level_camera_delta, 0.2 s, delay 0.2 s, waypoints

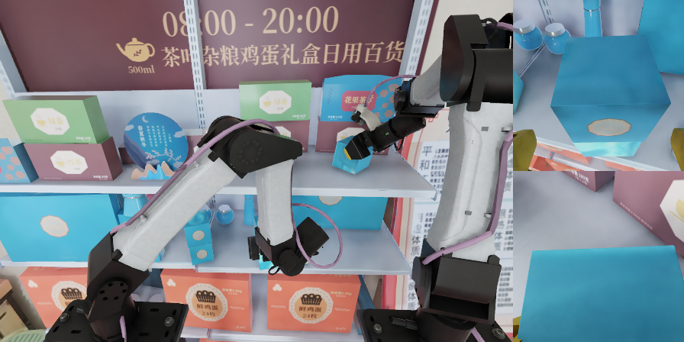R 283 308 699, -48 67 57, 77 0 64, 69. L 31 524 569, -19 43 88, 98 2 20, 93. Camera 670, -1 47 88, 100 2 0

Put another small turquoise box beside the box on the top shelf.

R498492500502499501459 L501500500500500500501
